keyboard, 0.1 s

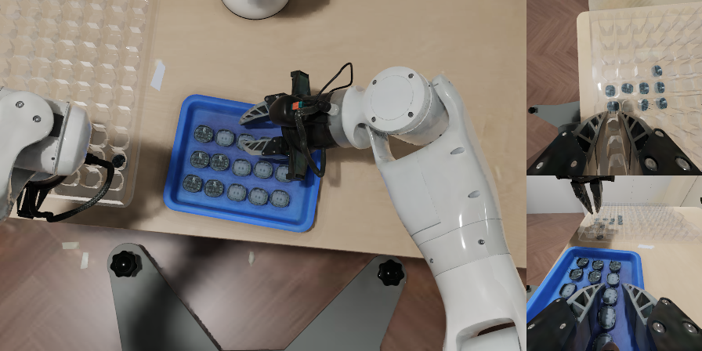R -5 826 211, -77 64 4, 5 -1 100, 32. L -283 820 155, -27 96 4, 17 0 99, 14. Camera 869, 2 98 18, 100 -2 0

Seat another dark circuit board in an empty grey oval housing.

R> a2 f1 x1 L> f1
